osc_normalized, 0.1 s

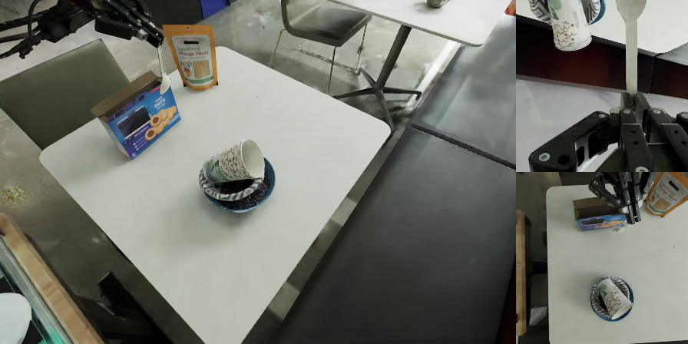R 558 78 309, 30 -78 -54, 92 39 -6, 9. Camera 303 -394 568, 43 36 -83, 63 -77 -1

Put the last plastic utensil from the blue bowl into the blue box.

[-0.023, 0.066, 0.006, -0.022, 0.024, 0.029, 1.00]
